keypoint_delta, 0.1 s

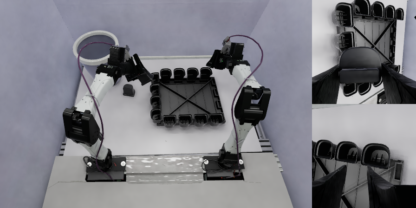R 320 774 711, -35 55 76, 92 37 15, 34. L -78 701 578, 49 61 62, 78 -63 0, 62. Camera 960, 0 87 49, 100 1 0

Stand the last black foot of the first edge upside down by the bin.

R526535528527550477523538464 L453492446404539536453459538
